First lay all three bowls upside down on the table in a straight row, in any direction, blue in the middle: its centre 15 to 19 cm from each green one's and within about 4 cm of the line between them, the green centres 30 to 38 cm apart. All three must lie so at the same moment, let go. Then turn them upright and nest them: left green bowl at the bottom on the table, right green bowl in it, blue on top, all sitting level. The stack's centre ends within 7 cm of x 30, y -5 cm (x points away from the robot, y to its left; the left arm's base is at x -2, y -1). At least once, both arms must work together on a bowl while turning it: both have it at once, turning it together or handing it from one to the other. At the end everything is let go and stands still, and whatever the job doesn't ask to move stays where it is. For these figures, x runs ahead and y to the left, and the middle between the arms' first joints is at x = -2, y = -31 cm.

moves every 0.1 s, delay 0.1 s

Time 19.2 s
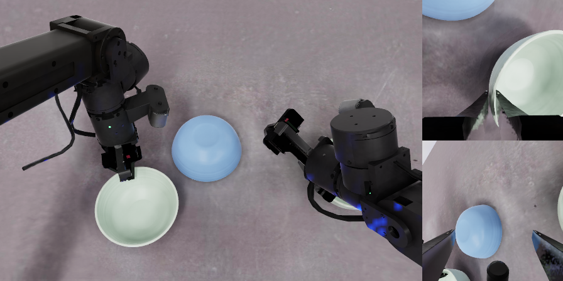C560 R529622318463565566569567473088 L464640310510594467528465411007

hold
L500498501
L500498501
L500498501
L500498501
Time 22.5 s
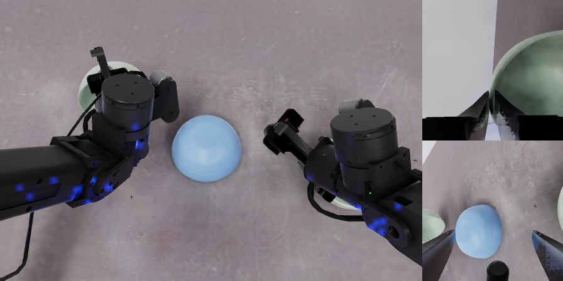C560 R529622318463565566569567473088 L454613350467522592504597478006

L493498510516497503496
L494502504512497501496
L495502502508498500496
L495502500506498499496
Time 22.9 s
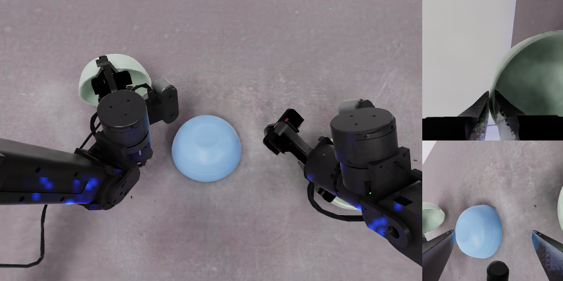C560 R529622318463565566569567473088 L453615354466507594499600493006

L496502499504498499496
L496503498503498499496
L496506498
L496508498
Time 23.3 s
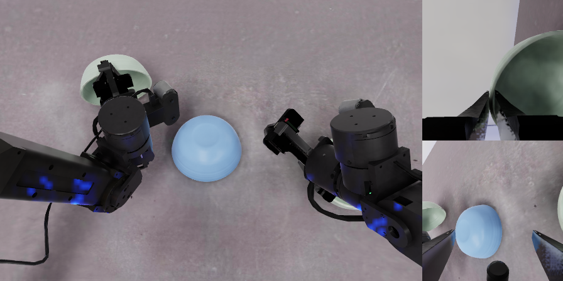C560 R529622318463565566569567473088 L453616354466503594500600496006

L496510498
L497510498
L497509498
L497509498
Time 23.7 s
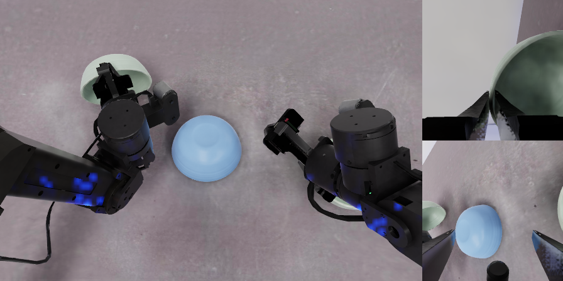C560 R529622318463565566569567473088 L453616354465501594501600499006

L497509498
L497510498
L496509498
L497508498
L498508498
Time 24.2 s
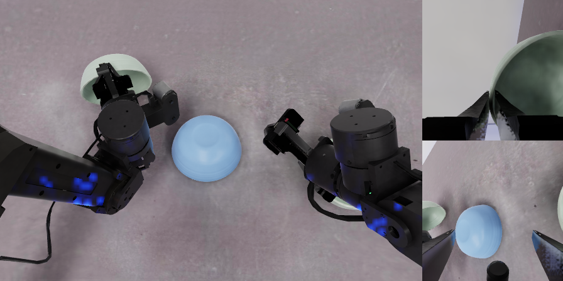C560 R529622318463565566569567473088 L453616354465501594502600500006

L498508499
L498507499
L499507499
L499507499
L499507499
L498507499
L499507499
L499507499
L498507499
L499507499
L503510495497500501514
L507514492496500501513
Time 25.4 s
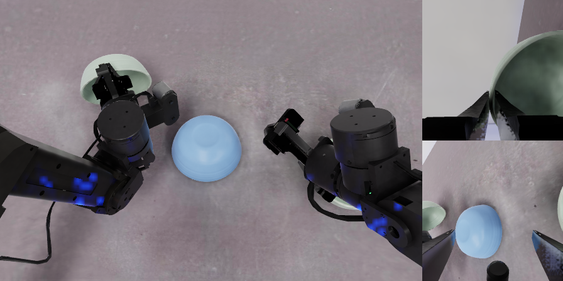C560 R529622318463565566569567473088 L453617354465501594502600500007

L509512486496499501508
L508506483497499500500
L504505488
L503503490
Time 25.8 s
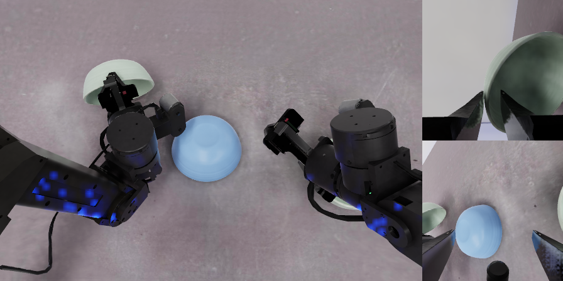C560 R529622318463565566569567473088 L456619349465503593502600497019

L503502489
L503501488
L502500491499499500500
L502497493
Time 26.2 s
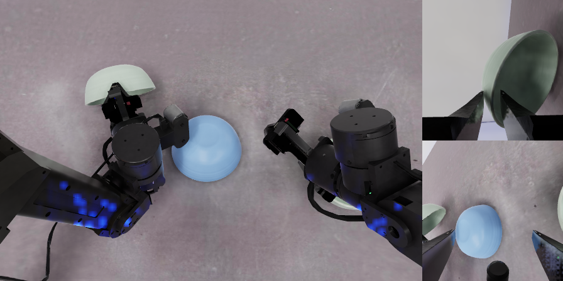C560 R529622318463565566569567473088 L457622345465506593499600493018

L503490494504499496500
L504488494504499496500
L503488494504499496500
L503488496505499496500
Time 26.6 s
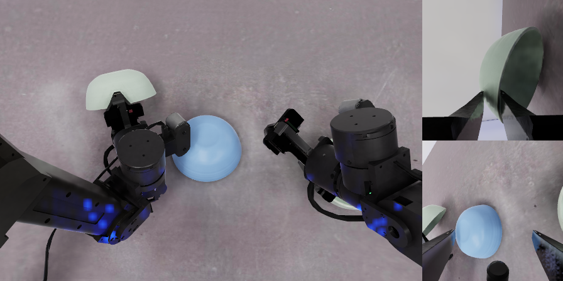C560 R529622318463565566569567473088 L457624343464509593498599490018

L502488498505499496500
L501488500505500497500
L501488501505500497500
L501487501505500497500
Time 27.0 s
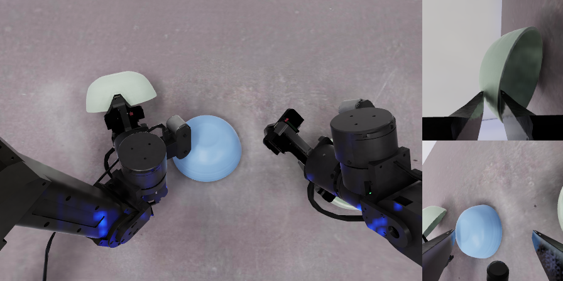C560 R529622318463565566569567473088 L458624342464509593498599490018

L502487501505500497500
L501489501504500497500
L501493501503500498500
L501496501
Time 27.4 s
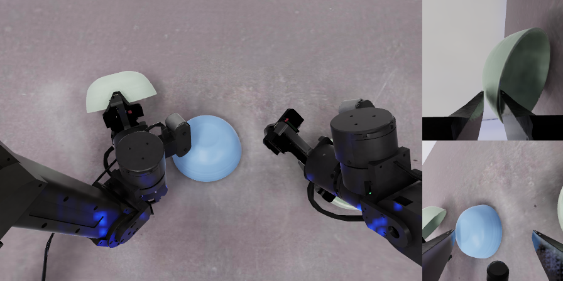C560 R529622318463565566569567473088 L458622342464507593500600492018

L501497500
hold
hold
hold
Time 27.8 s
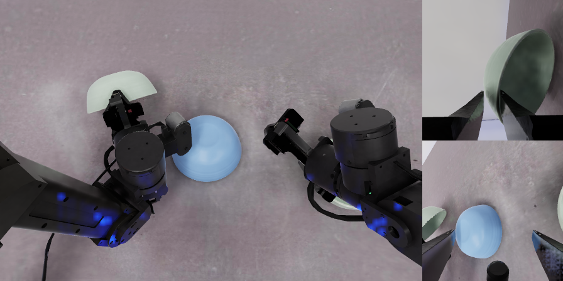C560 R529622318463565566569567473088 L458621342464506593501600494018

hold
R503502500495500495500 L501504496492499497540
R506504500489499490500 L503508492485500493540
R509507499486499486500 L503517490480500491540
R511511497484498485500 L501526488478500491538
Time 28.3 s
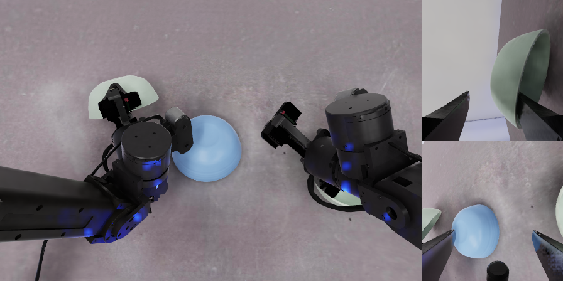C560 R529621319467573560574560468088 L459621340465518592506598483057

R511511496484498485500 L501531488478500491525
R511510496484498485500 L501532488479500491510
R511509496484498485500 L501532487481500492500
R512509495484499484500 L501531486482499492500
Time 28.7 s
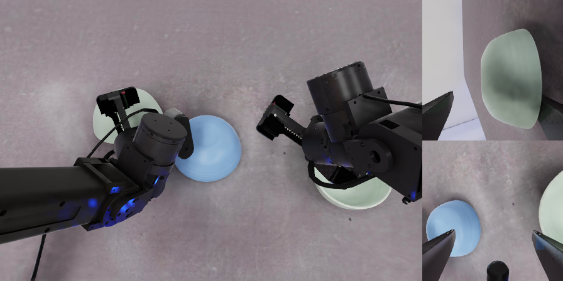C560 R532624319480588544583539461088 L460631336468544584515590458088

R513509495484499484500 L504520484487499494500
R512509495484498485500 L506512481491499495500
R512508494484498485500 L509497479495500496500
R513508494484499485500 L510486479497500496500
